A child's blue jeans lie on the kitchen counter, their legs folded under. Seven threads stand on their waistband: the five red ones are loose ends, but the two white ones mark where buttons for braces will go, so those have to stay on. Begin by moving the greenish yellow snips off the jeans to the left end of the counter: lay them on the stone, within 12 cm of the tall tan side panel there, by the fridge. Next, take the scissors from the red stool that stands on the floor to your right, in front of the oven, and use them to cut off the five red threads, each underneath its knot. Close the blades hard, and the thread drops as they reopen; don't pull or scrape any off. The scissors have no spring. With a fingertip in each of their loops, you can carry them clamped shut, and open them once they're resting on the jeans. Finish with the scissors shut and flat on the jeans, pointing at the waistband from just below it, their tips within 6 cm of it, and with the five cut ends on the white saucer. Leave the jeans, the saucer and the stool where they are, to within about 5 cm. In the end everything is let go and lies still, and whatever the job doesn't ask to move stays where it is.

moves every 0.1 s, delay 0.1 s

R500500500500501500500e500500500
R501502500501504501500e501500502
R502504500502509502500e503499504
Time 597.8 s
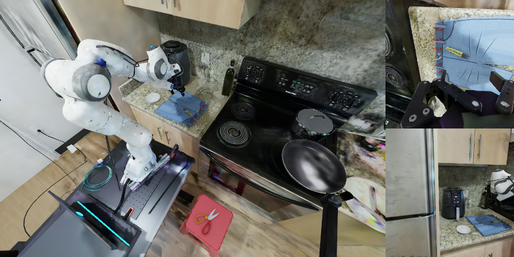C553 R475675456531595505416525547088e410568351

R503506500504515504500e505499507
R505508501505521505500e507498510
R507510502507526507500e510498513
R509512503507531507500e512497516
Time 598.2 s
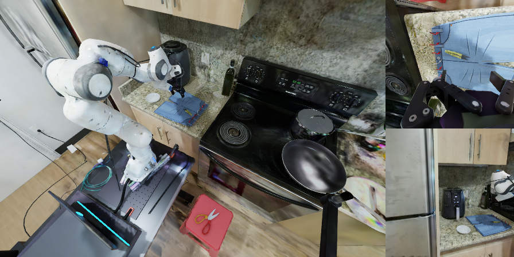C553 R475677455529596504422521559088e411568352

R511513505508535508500e514497519
R513514506508539508500e516497521
R514515507509542509500e517497523
R515516507508544509500e518498524
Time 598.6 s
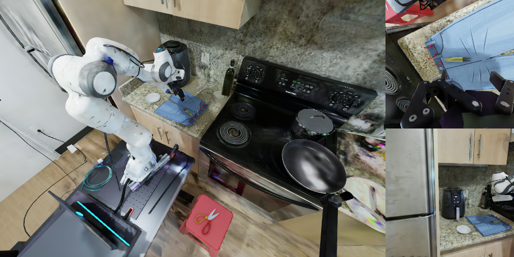C553 R477681454522598502446511583088e414568356

R515517507508545508500e519498524
R516517507507546508500e520499525
R516518506506547508500e520500524
R516518506505547508500e520500524
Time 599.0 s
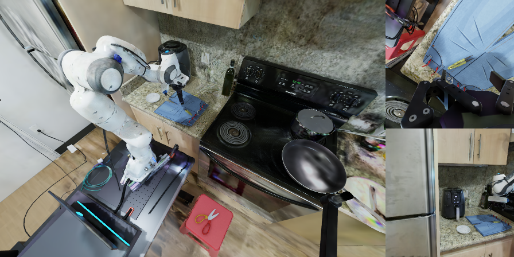C553 R480686454514599501487501599088e418567361

R517518505505546507500e520501524
R517517505504545507500e519502523
R516516505503543506500e518502521
R516515505502540506500e517503520
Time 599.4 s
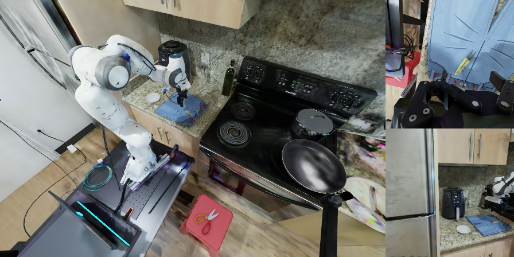C553 R483692454507600500532498595088e423567367

R515514505502536505500e516503518
R513512504502532504500e514503516
R512510504501527503500e512503513
R510507504501522502500e510502510
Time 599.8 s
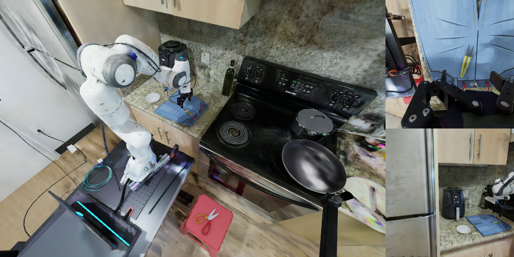C553 R486696454502600499562499578088e427568371

R508504505501516502500e507502508
R506501505501510501500e505501506
R504500506501506501500
R504499505501504501500
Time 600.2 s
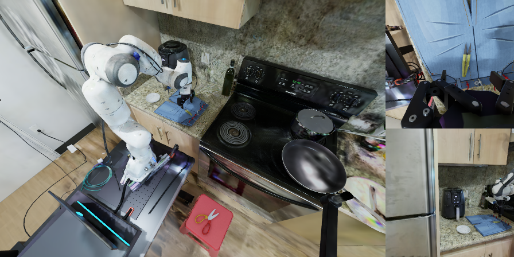C553 R488698453501600499572500569088e428568373

R504499505501504501500
R504499505501503500500
R503499504
R502500503
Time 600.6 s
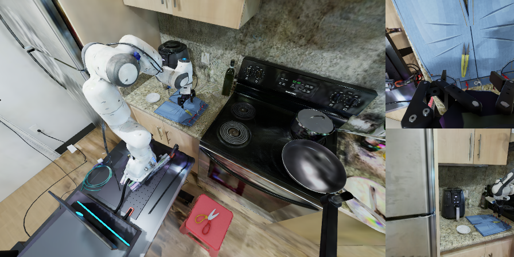C553 R488698454500600499574500567088e429568373

hold
hold
hold
hold
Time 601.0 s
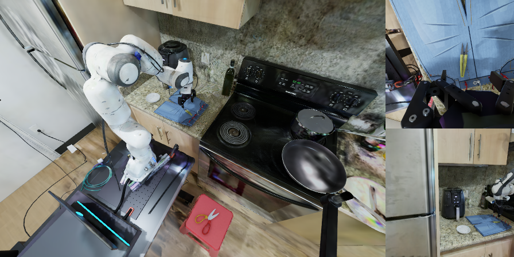C553 R489698455500600500575500567088e429568374

hold
hold
hold
R500505499500500500460
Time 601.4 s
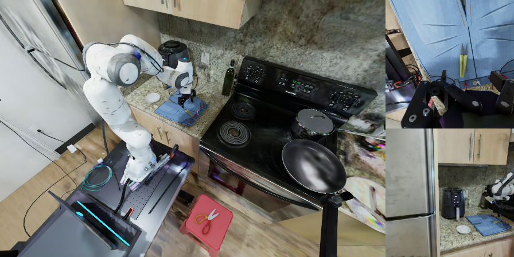C553 R489698455501600500575500567088e429569374

R500510499500500500460
R500514499500501500460
R500518499500501500462
R499524499500500500472
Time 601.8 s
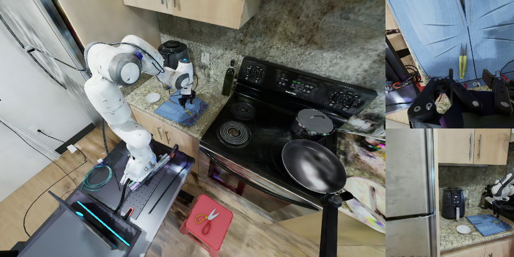C553 R489700455501600500575500566058e430569375

R499526498500500500483
R498523497500500500493
R498521497
R498518497
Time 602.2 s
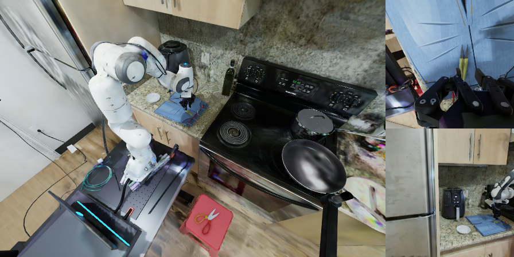C553 R489707456500600500575500566036e433570379

R498515497
R498513497
R498510496
R498510496
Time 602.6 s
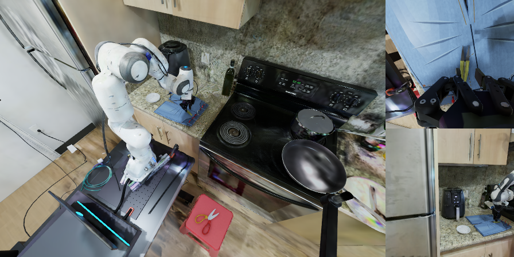C553 R489711456500600500575500566036e435571382

R498510496
R498510496
R498508496
R498506496
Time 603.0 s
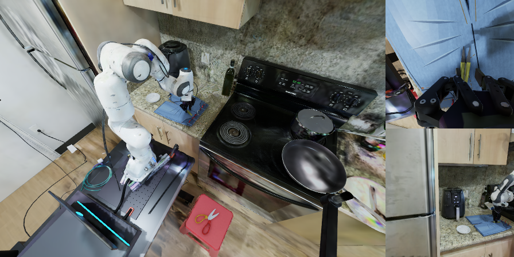C553 R489713456500600500575500566036e436572383

R498503496
R498501496
R498501496
R498500496
R498500496
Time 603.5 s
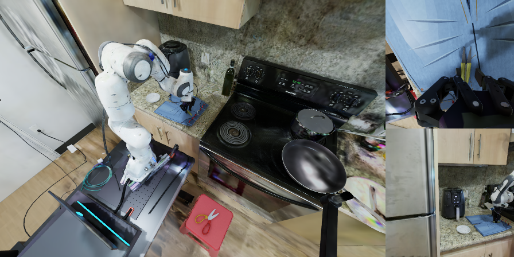C553 R489715456500600500575500566036e437572384

R499500497
R499499498
R500498498
R500498499
